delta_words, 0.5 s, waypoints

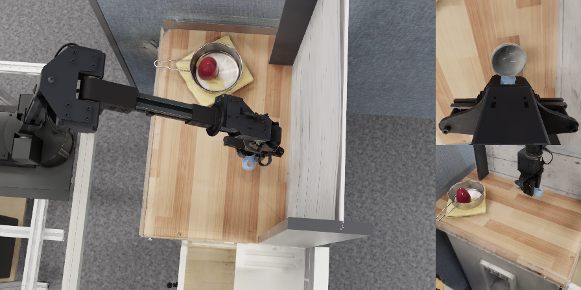R 57 910 188, -1 100 0, 98 1 -22, 19. Camera 959, 0 98 22, 100 0 0

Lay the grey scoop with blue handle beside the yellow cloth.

R left 9 up 1 away 9 cw 9 close 13
